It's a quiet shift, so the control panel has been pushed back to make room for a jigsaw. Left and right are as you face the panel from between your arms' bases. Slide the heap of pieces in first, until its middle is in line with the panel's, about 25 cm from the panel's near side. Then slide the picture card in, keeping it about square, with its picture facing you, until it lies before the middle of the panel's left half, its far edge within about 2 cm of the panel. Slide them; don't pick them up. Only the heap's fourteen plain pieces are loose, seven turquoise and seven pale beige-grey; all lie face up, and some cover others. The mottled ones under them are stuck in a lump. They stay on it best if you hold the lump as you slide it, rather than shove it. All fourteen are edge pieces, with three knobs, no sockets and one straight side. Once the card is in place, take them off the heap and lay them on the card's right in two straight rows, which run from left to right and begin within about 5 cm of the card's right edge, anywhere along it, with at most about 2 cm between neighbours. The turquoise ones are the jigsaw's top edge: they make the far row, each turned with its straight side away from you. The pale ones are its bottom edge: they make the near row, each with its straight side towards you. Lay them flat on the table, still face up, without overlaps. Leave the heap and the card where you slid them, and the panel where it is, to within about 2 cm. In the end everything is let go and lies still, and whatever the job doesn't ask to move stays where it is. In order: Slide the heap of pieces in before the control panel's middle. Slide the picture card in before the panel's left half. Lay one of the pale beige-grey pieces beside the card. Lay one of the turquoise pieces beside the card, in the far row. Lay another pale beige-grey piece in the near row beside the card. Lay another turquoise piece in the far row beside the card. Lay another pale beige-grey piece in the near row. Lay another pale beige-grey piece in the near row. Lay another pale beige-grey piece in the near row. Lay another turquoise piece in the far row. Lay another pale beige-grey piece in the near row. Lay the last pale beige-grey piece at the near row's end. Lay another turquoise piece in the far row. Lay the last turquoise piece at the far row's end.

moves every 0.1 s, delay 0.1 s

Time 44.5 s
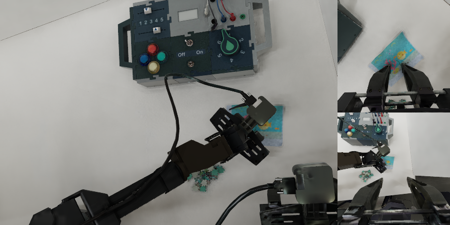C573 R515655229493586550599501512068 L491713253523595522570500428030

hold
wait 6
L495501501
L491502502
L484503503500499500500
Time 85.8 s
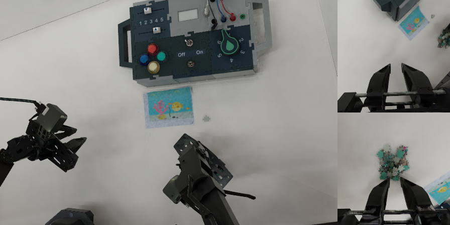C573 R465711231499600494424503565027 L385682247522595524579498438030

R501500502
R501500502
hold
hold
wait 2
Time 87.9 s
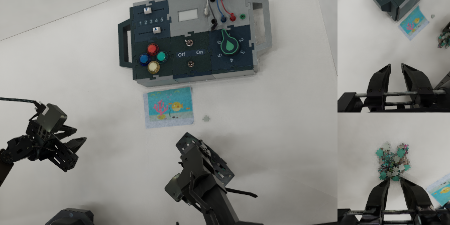C573 R466713231499600494424503565027 L385682247522595524579498438030

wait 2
R500500501500500500487
R500500500500500500488
R500500501500500500493
R499500500500500500495
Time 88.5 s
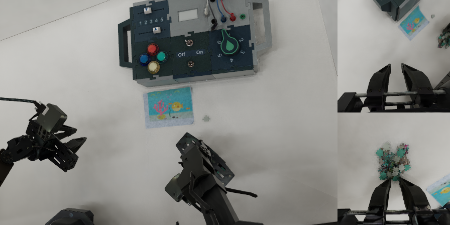C573 R466713231499600494424503565020 L385682247522595524579498438030

R500499501500500500495
R499499501500501500495
R500498501500500500505
R500497500
R499495500
R499493501
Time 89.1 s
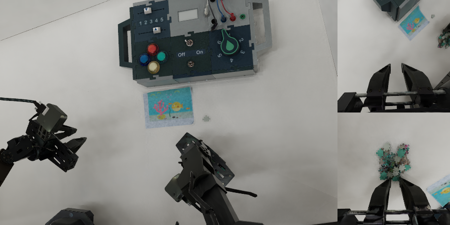C573 R466713231500600493424504565020 L385682247522595524579498438030

R498493501
R498494502
R498495503
R498495503
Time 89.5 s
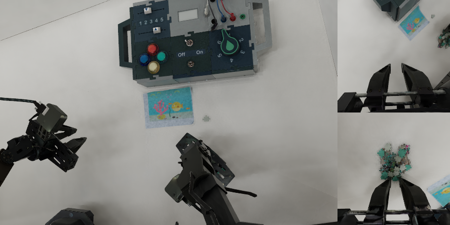C573 R466712231500600493424505565020 L385682247522595524579498438030

R498496503
R499498501
hold
hold
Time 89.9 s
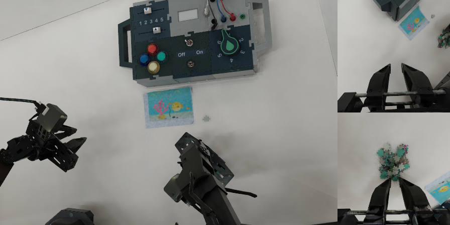C573 R466711231499600494424503565020 L385682247522595524579498438030

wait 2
R500494506501497501500
R498487512501493501500
R497489524501487501500
R496494531502483501500
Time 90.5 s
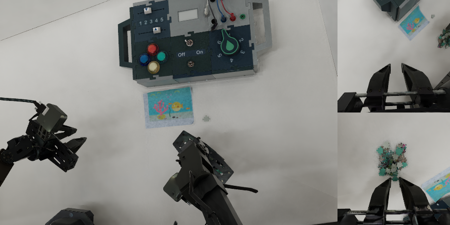C573 R465708235499600495418502558020 L385682247522595524579498438030

R497500535502480501500
R497505534501479500500
R497506534501480500500
R497507534501480500500
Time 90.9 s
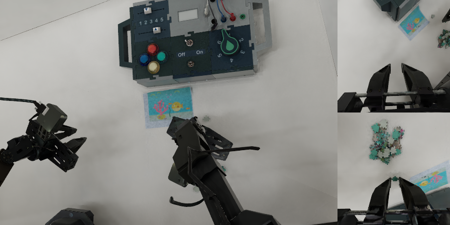C573 R463707247498600498407499538020 L385682247522595524579498438030

R497507534501480500500
R496507534501480500500
R498506521500487500500
R498509518501489499500
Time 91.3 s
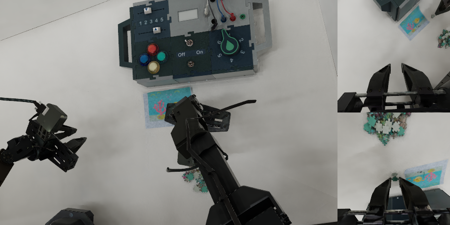C573 R462708260497600500401497512020 L385682247522595524579498438030

R498511517500487499500
R497511518500487500500
R500514512500490500500
R502516506500494499500
